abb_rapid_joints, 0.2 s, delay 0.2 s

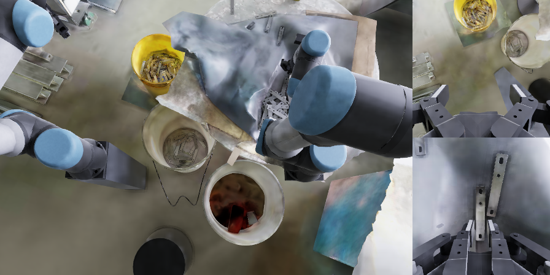R joints -197 -95 152 -158 -93 -1, 343 -376 51, 17 -10 -98, -28 -96 5, 19. L joints -204 -117 115 -90 -89 17, 337 400 330, 5 0 -100, -66 -75 -3, 85. Camera -157 -30 1033, 24 -1 -97, 1 -100 1
T_ROB_R: MoveAbsJ [-197.0,-95.3,152.1,-157.8,-92.6,-1.1], vmax, fine, tool0;
T_ROB_R: g_MoveTo 19.5;
T_ROB_L: MoveAbsJ [-204.4,-117.4,114.9,-90.1,-88.9,16.7], vmax, fine, tool0;
T_ROB_L: g_MoveTo 85.0;

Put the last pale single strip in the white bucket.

T_ROB_R: MoveAbsJ [-197.4,-93.3,151.4,-157.7,-92.1,-0.7], vmax, fine, tool0;
